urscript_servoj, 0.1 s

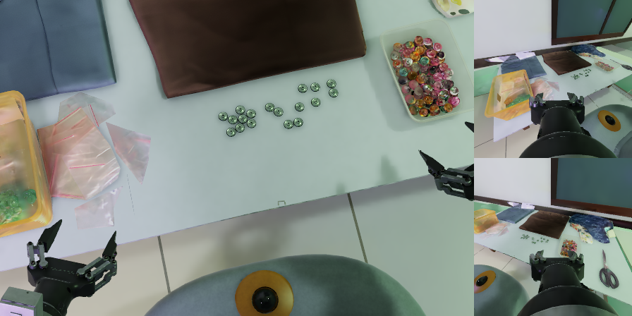R joints -114 61 65 136 25 -41 -27, 343 -304 159, 74 25 -62, 34 -94 2, 80. L joints 113 -62 -57 -140 -25 42 24, 332 234 148, 71 -34 -62, -42 -91 3, 81. Camera 96 66 1229, 26 -6 -96, -22 -97 0
servoj([-1.9819, 1.0626, 1.1277, 2.3732, 0.4432, -0.7185, -0.4709]) # right
rq_move(54) # right
servoj([1.9762, -1.0764, -0.9888, -2.4430, -0.4409, 0.7371, 0.4244]) # left
rq_move(53) # left

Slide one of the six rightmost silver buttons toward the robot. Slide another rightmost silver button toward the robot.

servoj([-1.9884, 0.8782, 1.0609, 2.3503, 0.6054, -0.7245, -0.3096]) # right
rq_move(84) # right
servoj([1.9414, -0.7887, -0.8303, -2.4491, -0.7020, 0.7367, 0.1132]) # left
rq_move(82) # left
